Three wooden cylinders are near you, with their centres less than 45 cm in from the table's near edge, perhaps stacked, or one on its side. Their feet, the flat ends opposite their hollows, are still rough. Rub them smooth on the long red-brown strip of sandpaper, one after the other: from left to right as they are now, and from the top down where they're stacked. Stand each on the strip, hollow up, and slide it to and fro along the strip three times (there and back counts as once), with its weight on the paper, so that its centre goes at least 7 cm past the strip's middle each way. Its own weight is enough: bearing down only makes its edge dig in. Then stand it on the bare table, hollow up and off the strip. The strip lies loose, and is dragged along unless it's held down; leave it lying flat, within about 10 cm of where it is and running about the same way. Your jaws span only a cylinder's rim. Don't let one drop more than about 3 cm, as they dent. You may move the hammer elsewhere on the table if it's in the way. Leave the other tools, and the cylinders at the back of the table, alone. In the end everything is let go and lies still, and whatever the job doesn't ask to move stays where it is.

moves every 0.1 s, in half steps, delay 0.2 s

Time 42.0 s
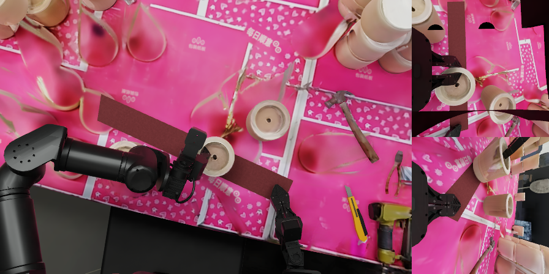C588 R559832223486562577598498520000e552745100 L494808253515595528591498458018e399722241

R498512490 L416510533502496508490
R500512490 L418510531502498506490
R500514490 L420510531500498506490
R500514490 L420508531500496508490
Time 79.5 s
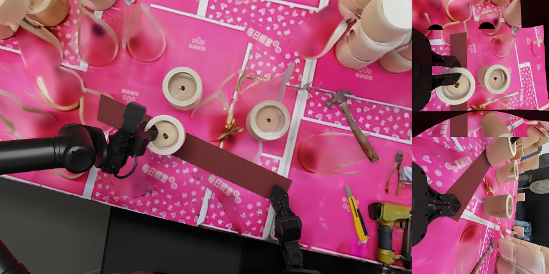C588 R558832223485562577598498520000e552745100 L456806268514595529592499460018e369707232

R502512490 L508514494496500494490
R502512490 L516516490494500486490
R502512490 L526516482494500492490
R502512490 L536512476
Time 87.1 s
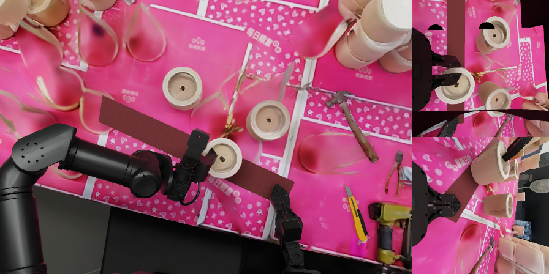C588 R559832223486562577598498520000e552745100 L501807251519594528592493462019e405716244

R496512490 L500500500500500500490
R496512490
R496512490
R496512490
R496512490
R496512490
R496512490
R496512490
R496512490
R496512490
R496512490
R496512490
R496512490 L488502502500502506490
R496512490 L476504508498504512490
R496512490 L454506520502504516490
R496512490 L440508530506500516490
R496512490 L428510535504498510490
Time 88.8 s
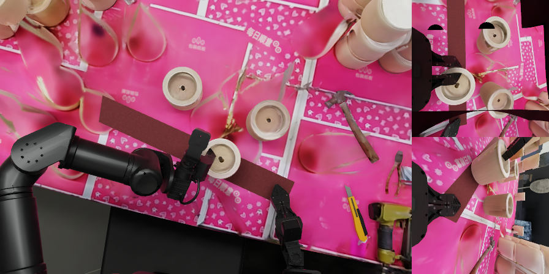C588 R559832223486562577598498520000e552745100 L498807251515595527591497458018e404714244

R498512490 L426512533502498506490
R498512490 L422516533502496506490
R498512490 L422514531502496506490
R498512490 L418512529500496508490
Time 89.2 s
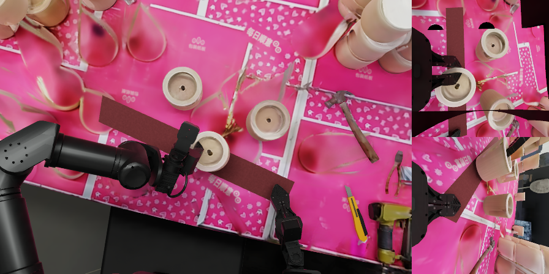C588 R559832223486562577598498520000e552745100 L489807257514595529591499458018e398711244

R498512490 L416510529500498508490
R498512490 L420510527500498506490
R498514490 L420510527500498506490
R498514490 L420510527500498506490
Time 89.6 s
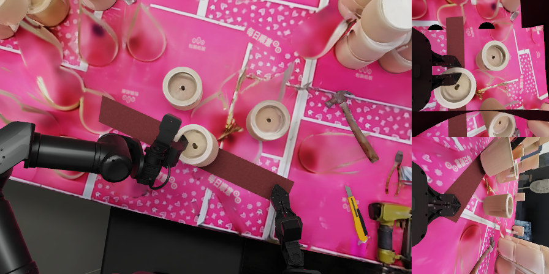C588 R559832223486562577598498520000e552745100 L477808262514595529591500458019e388708241

R498512490 L420512529500496506490
R500512490 L422512529500496506490
R500512490 L420514531502496506490
R500512490 L422514529502496506490
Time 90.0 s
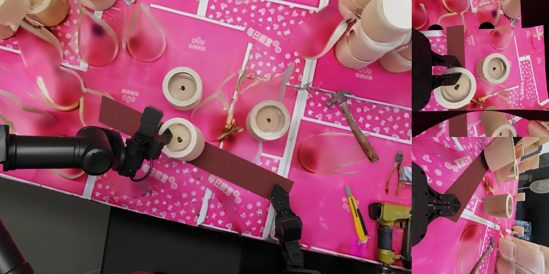C588 R559832223486562577598498520000e552745100 L466808266514595528591499458019e378706238

R500512490 L424510527500496508490
R500512490 L454510512496496498490
R500512490 L486510500492496486490
R500514490 L512510490494498490490
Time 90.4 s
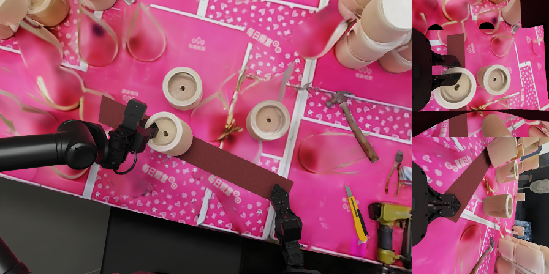C588 R559832223485562577598498520000e552745100 L455808271515595528591497459020e371704234

R500512490 L520512486498498500483
R500512490 L530512478498500502483
R500512490 L530508470498500502483
R500512490 L528506470
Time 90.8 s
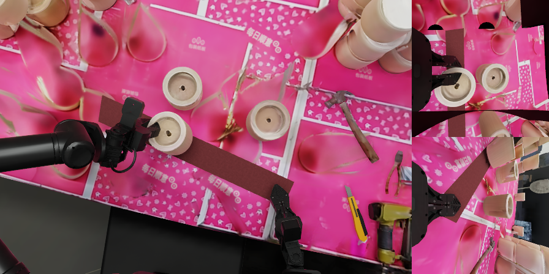C588 R559832223485562577598498520000e552745100 L459808270520594527591492460018e371705233

R500512490 L536504468
R500512490 L540504466e532502518
R500512490 L544504462
R500512490 L540504466
